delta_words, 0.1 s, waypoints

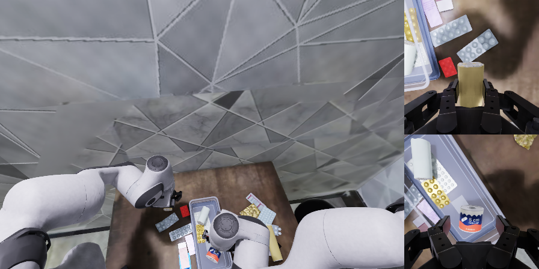R 81 937 191, 1 100 6, 92 1 -40, 70. L -139 925 365, 0 100 0, -100 0 0, 34. Camera 1067, 1 77 63, 100 -1 0

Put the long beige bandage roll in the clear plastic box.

R right 62 up 4 away 9 tipnear 6 ccw 8 tipleft 2 close 1 L right 1 down 1 away 2 tipaway 0 close 34
